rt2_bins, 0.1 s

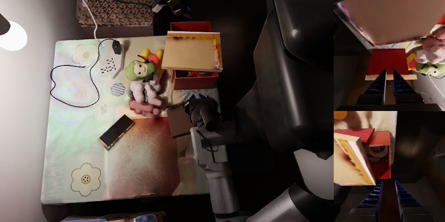R 201 -454 185, -45 0 -89, 0 -100 0, 35. L 194 -109 119, 0 -67 -74, 100 0 0, 21. Camera 331 194 956, -2 -28 -96, -100 6 0

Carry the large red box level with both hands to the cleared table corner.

1 128 128 128 128 128 128 165 128 128 128 128 128 128 205
